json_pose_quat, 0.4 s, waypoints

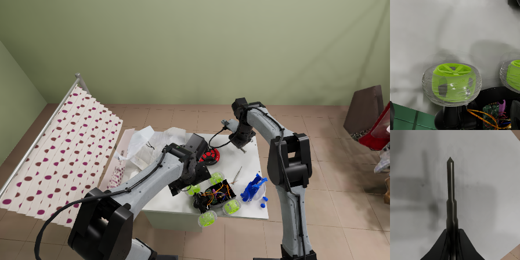R 465 -117 48, 11 2 -99, 65 -76 6, 8. L 256 91 98, 19 -7 -98, 42 -89 15, 97. Camera -84 54 788, 65 3 -76, 3 -100 -1
{"right": {"position": [0.465, -0.117, 0.048], "rotation": [0.011, 0.937, 0.345, 0.052], "gripper": 0.008}, "left": {"position": [0.256, 0.091, 0.098], "rotation": [0.058, 0.969, 0.223, 0.087], "gripper": 0.097}}

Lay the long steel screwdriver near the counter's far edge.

{"right": {"position": [0.510, -0.079, 0.051], "rotation": [0.089, 0.776, 0.613, 0.115], "gripper": 0.000}, "left": {"rotation": [0.058, 0.969, 0.224, 0.087], "gripper": 0.098}}
